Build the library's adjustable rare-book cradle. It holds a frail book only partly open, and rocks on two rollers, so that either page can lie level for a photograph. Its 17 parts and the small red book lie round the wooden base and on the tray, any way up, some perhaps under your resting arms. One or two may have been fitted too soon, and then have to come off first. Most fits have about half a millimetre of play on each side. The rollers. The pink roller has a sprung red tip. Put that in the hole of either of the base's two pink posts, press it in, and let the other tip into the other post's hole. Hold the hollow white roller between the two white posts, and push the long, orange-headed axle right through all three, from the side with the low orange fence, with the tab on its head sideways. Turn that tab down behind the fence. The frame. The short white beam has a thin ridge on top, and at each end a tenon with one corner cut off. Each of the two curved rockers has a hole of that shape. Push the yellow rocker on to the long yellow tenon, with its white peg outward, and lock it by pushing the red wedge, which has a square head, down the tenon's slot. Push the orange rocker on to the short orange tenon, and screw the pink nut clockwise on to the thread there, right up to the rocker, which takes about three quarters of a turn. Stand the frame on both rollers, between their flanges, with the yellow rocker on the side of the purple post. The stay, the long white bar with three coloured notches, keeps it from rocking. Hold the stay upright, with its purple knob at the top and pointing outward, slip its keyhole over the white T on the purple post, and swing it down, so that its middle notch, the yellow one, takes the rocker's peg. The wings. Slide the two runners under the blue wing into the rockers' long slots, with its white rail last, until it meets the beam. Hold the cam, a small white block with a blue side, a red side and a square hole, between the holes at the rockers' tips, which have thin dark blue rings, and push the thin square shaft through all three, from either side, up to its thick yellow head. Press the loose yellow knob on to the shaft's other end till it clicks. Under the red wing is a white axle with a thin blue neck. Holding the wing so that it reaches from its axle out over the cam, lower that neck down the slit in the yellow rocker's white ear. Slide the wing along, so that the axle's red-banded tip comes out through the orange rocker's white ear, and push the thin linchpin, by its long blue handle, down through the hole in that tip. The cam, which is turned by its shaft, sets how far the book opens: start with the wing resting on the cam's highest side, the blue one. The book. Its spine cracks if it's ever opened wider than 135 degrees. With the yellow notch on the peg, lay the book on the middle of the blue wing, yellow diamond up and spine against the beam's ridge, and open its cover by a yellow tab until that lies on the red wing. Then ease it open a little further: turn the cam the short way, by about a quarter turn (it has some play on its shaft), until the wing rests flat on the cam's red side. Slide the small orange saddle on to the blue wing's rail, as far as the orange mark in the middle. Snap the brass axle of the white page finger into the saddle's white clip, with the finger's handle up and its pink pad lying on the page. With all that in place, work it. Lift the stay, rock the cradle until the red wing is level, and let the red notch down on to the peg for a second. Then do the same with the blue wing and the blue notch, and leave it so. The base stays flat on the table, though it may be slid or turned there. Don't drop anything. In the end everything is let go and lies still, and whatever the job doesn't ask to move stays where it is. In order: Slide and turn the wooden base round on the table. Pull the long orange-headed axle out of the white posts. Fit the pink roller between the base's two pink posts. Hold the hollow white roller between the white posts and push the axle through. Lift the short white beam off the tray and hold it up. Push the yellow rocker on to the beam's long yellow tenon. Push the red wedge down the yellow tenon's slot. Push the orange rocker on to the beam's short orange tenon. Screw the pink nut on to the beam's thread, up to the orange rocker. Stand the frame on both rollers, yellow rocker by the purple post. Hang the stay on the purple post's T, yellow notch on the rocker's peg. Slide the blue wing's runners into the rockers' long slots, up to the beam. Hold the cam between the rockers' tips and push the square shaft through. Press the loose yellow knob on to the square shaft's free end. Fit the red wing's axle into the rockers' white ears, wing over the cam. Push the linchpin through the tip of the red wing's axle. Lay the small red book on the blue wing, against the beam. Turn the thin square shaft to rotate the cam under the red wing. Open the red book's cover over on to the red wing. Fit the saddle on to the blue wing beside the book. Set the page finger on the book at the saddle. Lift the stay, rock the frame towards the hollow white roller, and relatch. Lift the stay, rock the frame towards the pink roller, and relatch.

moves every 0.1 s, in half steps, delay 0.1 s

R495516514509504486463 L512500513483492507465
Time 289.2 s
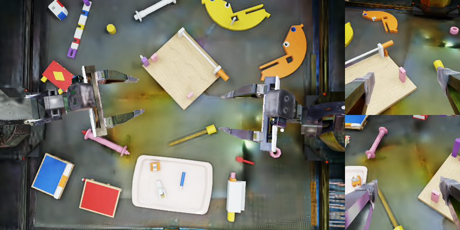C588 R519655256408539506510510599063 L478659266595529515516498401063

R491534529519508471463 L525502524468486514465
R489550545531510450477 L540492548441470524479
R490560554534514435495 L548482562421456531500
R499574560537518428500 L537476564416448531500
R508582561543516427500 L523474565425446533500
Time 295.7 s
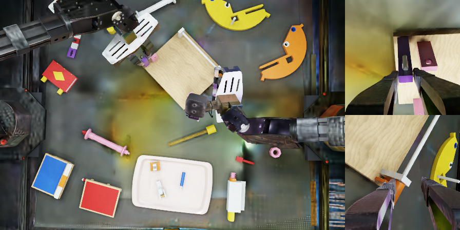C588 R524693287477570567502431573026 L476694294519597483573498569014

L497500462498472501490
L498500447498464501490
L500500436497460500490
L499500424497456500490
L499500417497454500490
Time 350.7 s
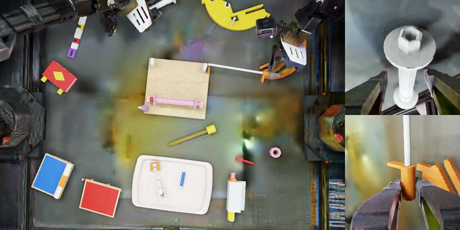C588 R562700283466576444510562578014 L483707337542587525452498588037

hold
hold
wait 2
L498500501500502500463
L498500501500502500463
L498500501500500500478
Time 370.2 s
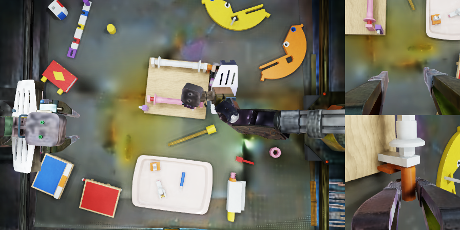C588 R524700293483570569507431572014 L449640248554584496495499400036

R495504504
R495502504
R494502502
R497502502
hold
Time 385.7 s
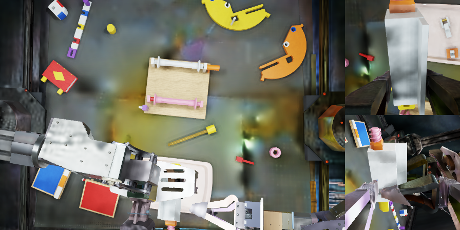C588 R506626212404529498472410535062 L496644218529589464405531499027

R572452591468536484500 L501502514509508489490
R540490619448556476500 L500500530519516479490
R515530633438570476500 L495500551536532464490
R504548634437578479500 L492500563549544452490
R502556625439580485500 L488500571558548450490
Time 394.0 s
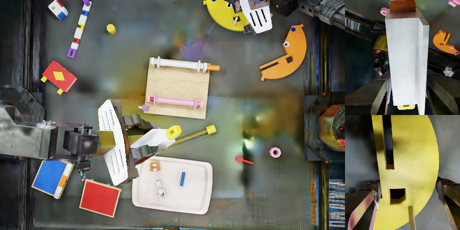C588 R545706326502600499532498405055 L491643242570572499470531590027

R442384411496454532490
R443396391494448536490
R443406381496444538490
R444408380497444540490
R441408379497444544490
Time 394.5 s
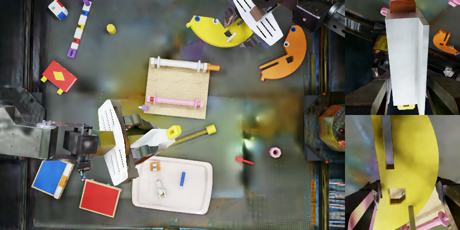C588 R532682306479597493564508424055 L491643242570572499470531590027

R438408382499442546490
R436404388500444544490
R431402389501444546490
R429398393503444548490
R424392397501446549490
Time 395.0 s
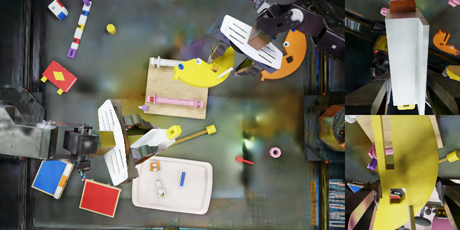C588 R519662280455587478585533459055 L491643242570572499470531590027

R427386397502448550490
R432382396503448552490
R437398400503454548490
R443412405502460543490
R450454432500476527490
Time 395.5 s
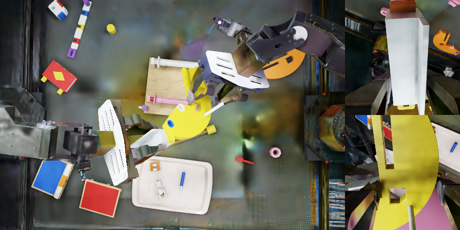C588 R505642257441570459578562493055 L491643242570572499470531590027

R457490457501490514490
R468502484500498507490
R479502495
R487498499
R487496499
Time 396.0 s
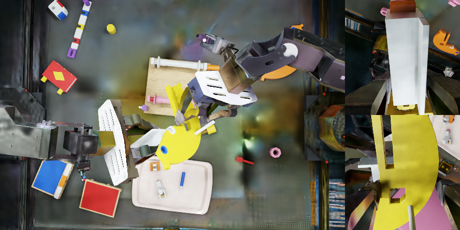C588 R501639250439565455573568499055 L491643242570572499470531590027

R488496501
R488496501
R492496499
R493496498
R496498501
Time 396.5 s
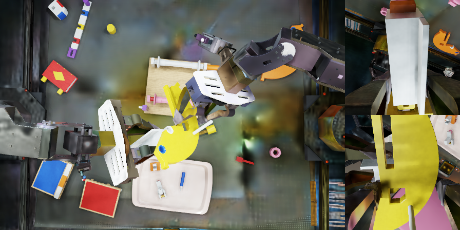C588 R499639250438564455573569499055 L491643242570572499470531590027

hold
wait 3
R496500498
R490498497
R493498498
R496500501
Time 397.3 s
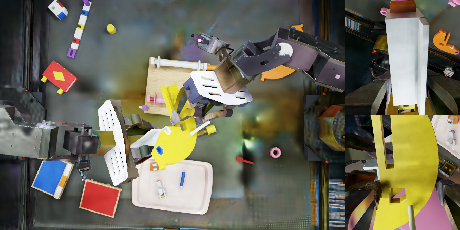C588 R498638249438564455572569499055 L491643242570572499470531590027

hold
hold
hold
hold
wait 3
R502500499
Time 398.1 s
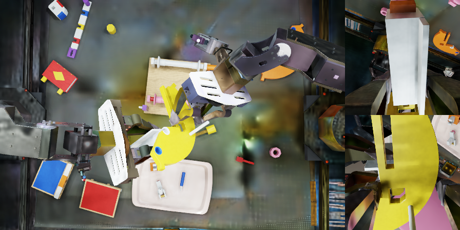C588 R498638249438564455572569499055 L491643242570572499470531590027

R500500497
R499502496500502500490
R498504497
R498506494
R498508494
R500510493
R499512491
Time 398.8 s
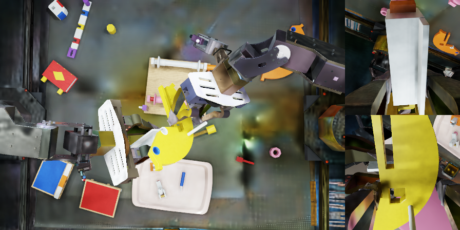C588 R497638249437564456572570498055 L491643242570572499469531590027

R500512493
R500512493
R501510494
R499512496
R499512496
R499510496
R499508496
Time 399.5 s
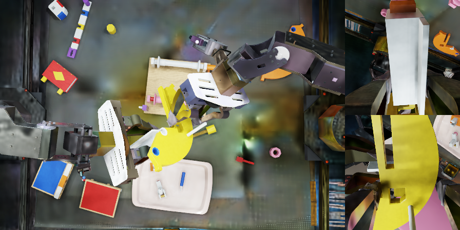C588 R497639249437564456572570498055 L491643242569572499469531590027

R501506494
R500506497 L502496503
R501506494 L502496503
R500506497 L502496503
R500506497 L502496503
R500506497 L502496503
R500506497 L502498503
R500506497 L502498503
R500506497 L502498503
R500506497 L502498503
R504502499 L502498503
R507498502 L502498503
R507500502 L502498503
R508502504 L500496503
R507500502 L500498503
R507502500 L500498503
R506500498 L500496503
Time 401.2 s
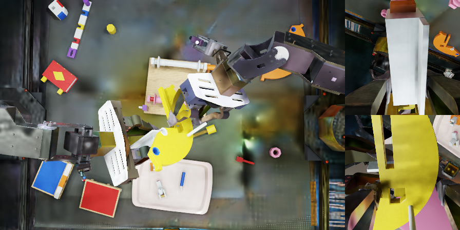C588 R497639249437564455572569497055 L491644242569572499470531590027

R505500496 L500496503
R503500498 L500496503
R502502499 L500496503
R502502499 L501496502
R501504502 L500496500
R502504499 L500496503
R503504498
R500504497 L501496502
R499504496
R499504496 L500496503
R499504496
R499504496 L501496502
R499504496 L500496503
R499504496 L500496503
R499504496
R499504496
R499504496
R499504496
R499504496
R499504496
R499504496
R499504496
R504500499
R508496504
R512492506
R516488508
R513490508
R510488507 L498504494
R508490504 L497504492
R506494501 L499504491
R506494501 L499504491
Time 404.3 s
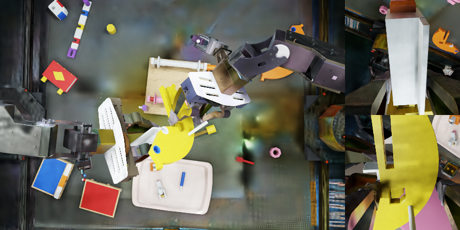C588 R497639249438564455573569497055 L492643243570571499469531590027

R506496498 L500504493
R506496498 L500502493
R506496498 L501502494
R507494500 L499502496
R507494500
R506494501
R506496501
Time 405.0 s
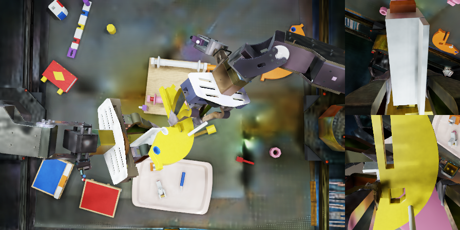C588 R497639249438564455573569497055 L491643243570572499469531590027

R504496502
R503496500
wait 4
R498498504
R498496507
R495500504
R494500502
R493500500
R491502501
R490504500
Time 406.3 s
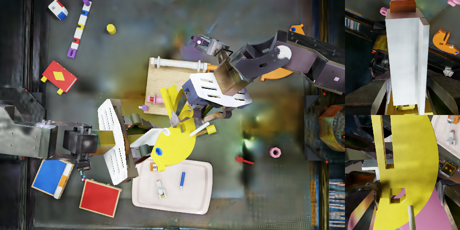C588 R498639249438564455572569498055 L491643243570572499469531590027

R489504498
R490506497
R492506496
R493506498
R493506498
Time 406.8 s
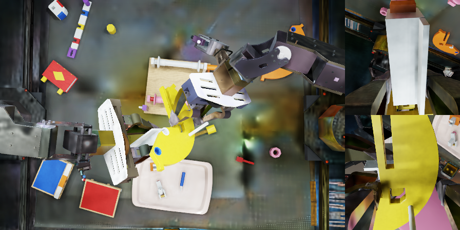C588 R497639249437564456572569498055 L491643243570572499469531590027

R493506498
R493504498
R494500499
R496500501
hold
hold
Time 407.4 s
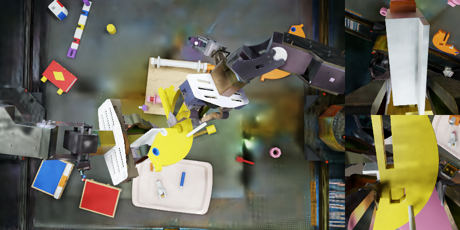C588 R497640249438564455572569498055 L491643243570572499469531590027

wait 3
R496504495
R493506490500504500490
R491510487
R489512488
R491514491
R491516491 L503504500
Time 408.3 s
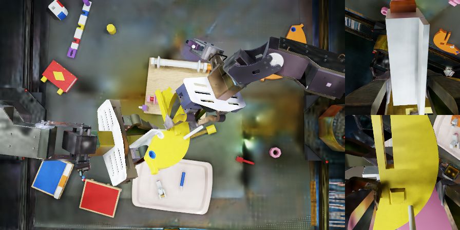C588 R495640247437565457572569498055 L491642242570571499470531590027

R490516490 L501504502
R491516491
R495512494
R498508497
R498508497
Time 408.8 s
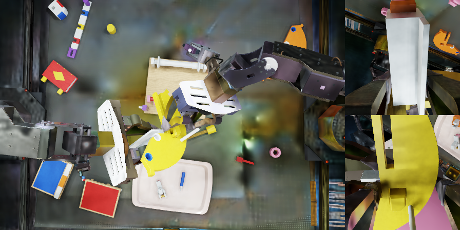C588 R494642246437565457572569498055 L491643242570572499470531590027

R498508497
R498508497
R498508497
R498508497
R498508497
R498508497 L502502503
R498508497
R498508497
R498510497
R498508497
R495508494
R492512493
R492512493
R492512493
R494512495 L504498502
R495510496 L502500503
R495510496 L502500503
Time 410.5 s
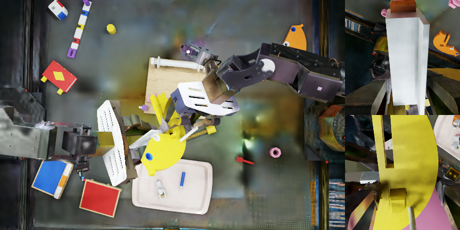C588 R493643246437565457572569498055 L491643242569572498469531590027

R496510495 L504498502
R496508495 L504500502
R496508495 L504500502
R495510496 L504498502
R496508495 L504498502
R496508495 L504498505
R495508496 L504498505
R495510496 L504500502
R495508496 L504500505
R495508496 L504500505
R495508496 L504498502
R495508496 L504500502
R499504498503504500490 L504502502503496490490
R502498499506506501490 L503502498504494482490
R502496499503506500490 L502502496507496485490
R504494499504506502490 L502498496507498485490
R504494502507510502490 L500498500507496482490
R503494500505508504490 L502498499509496481490
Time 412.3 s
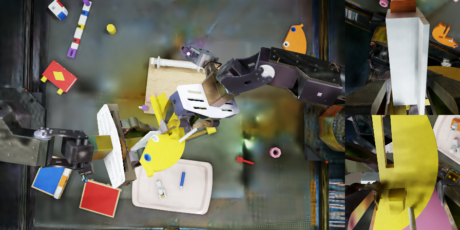C588 R493643246437566459573568498055 L491644242575566503468532589027

R504494499 L500498500510496480490
R505494504 L500496503510496483490
R505492504 L501494504510498483490
R505492504 L500496503507500490490
R503494500 L498498501506502495490
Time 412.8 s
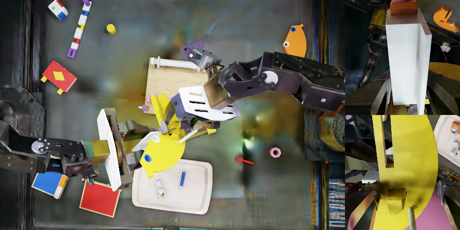C588 R493643245436567463573569498055 L492643242583555510468533589027

R501496502 L497498502
hold
hold
hold
hold
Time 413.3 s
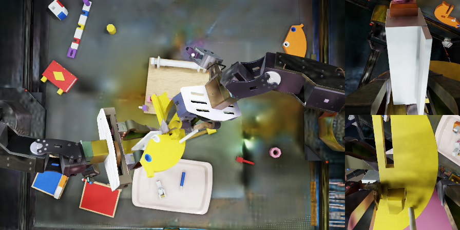C588 R493643246435566463572569497055 L492643242584554510469532589027

L500504503
L498504501
L498504501
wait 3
L498500501496502508490
L498498501495504516490
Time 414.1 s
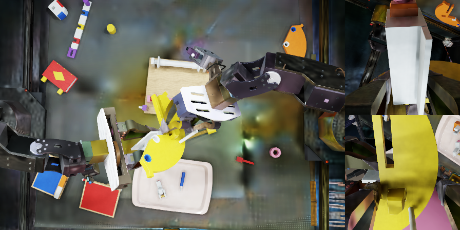C588 R493643246435566463572569497055 L492643242584554510470531590027

L500496500490502517490
L504488502488500514490
L508486507490498507490
L509486509493496500490
L510488507496496498490
